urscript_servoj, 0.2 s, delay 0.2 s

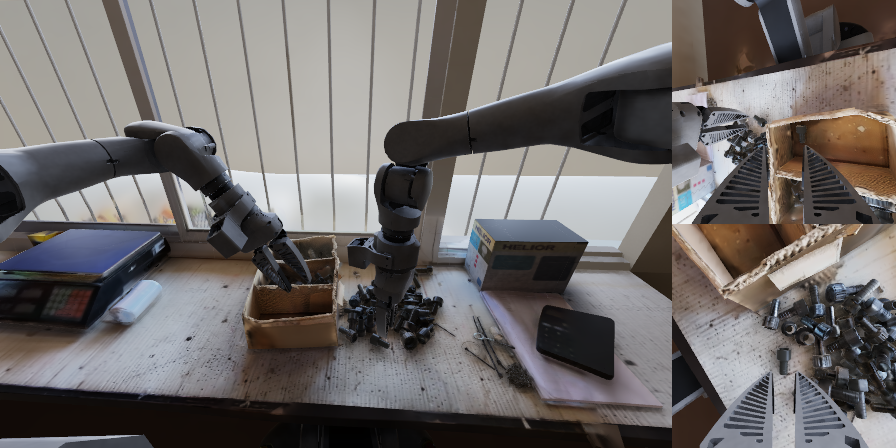R joints 20 -29 -113 -95 119 -72 -17, 192 -90 72, 0 0 -100, 84 -55 0, 28. L joints 0 53 85 -75 5 -76 -57, 232 109 176, -7 -52 -85, 12 84 -53, 46. Base. Camera -238 26 565, 88 -1 -47, -2 -100 -2
servoj([0.3515, -0.5050, -1.9744, -1.6667, 2.0831, -1.2610, -0.2954]) # right
rq_move(196) # right
servoj([-0.0001, 0.9184, 1.4798, -1.3110, 0.0830, -1.3230, -0.9910]) # left
rq_move(156) # left
set_base([0.000, 0.000, 0.0000])

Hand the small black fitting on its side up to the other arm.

servoj([0.3185, -0.4994, -1.9993, -1.6614, 2.0811, -1.2107, -0.3220]) # right
rq_move(194) # right
rq_move(154) # left
